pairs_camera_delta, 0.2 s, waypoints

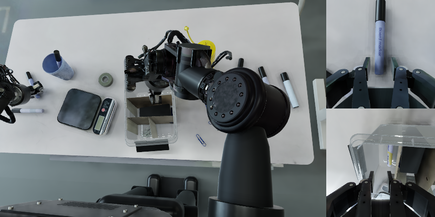R -38 -70 776, -20 11 97, 7 99 -10, 27. L -513 -62 976, -6 -10 99, 84 -54 -1, 38. Camera 851, -16 -25 -95

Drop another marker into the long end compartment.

R: position x=+0 y=-3 z=-8 rotation rx=+0.1 ry=-0.1 rz=+0.0 grip=+1 | L: position x=-1 y=+2 z=+1 rotation rx=+0.0 ry=-0.4 rz=+0.2 grip=-38
